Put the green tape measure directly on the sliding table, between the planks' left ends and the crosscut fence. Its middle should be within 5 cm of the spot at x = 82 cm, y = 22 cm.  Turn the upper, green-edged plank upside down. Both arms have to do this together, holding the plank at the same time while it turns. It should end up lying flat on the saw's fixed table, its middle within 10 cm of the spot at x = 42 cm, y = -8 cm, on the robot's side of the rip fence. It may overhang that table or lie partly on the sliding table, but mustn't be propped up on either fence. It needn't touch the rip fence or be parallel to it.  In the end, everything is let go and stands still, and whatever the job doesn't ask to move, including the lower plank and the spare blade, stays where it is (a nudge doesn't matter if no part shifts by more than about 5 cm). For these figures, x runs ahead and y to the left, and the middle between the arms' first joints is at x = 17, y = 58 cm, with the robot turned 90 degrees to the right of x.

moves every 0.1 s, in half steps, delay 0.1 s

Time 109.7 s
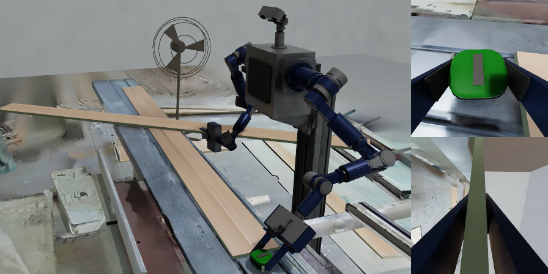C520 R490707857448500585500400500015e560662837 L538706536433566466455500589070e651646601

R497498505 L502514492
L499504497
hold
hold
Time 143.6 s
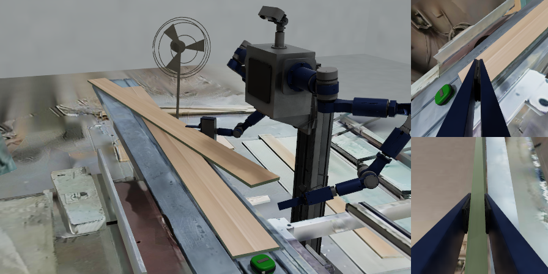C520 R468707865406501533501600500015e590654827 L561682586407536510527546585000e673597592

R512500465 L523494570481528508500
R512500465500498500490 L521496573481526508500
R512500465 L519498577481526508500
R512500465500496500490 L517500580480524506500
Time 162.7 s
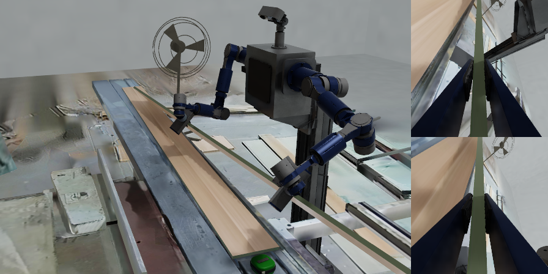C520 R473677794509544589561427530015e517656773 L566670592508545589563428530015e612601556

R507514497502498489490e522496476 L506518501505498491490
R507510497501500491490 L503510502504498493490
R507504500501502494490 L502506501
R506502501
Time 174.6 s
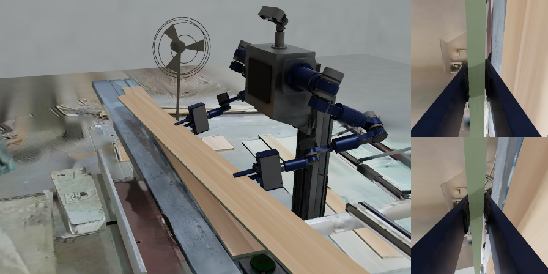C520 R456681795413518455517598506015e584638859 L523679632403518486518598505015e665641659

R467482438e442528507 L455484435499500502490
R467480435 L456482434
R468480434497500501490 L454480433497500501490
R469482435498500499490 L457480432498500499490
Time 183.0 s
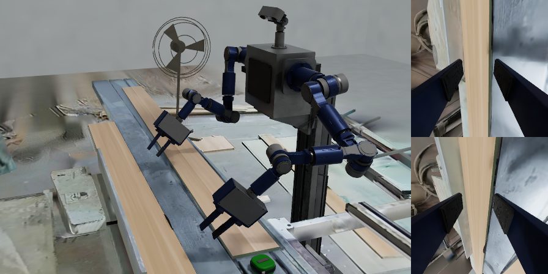C520 R438682706439571466567570524047e529662777 L498682542430571499569568523048e620626566

hold
hold
hold
hold
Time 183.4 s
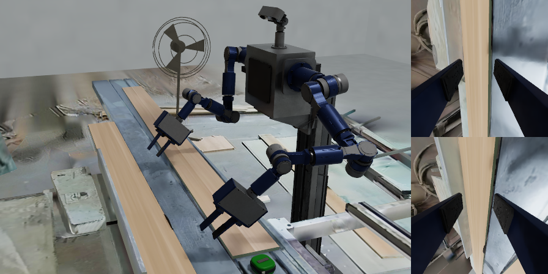C520 R438682706439571466568570524047e529662777 L498682542430571499569568523048e620626566

hold
hold
hold
hold
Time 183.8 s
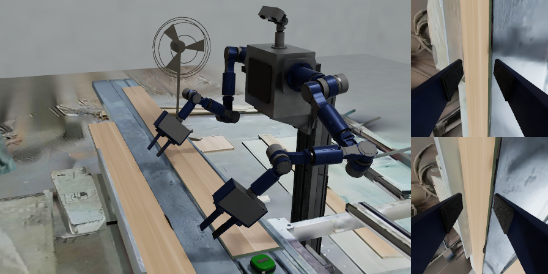C520 R438682706439571466568570524047e529662777 L498682542430571499569568523048e620626566

done
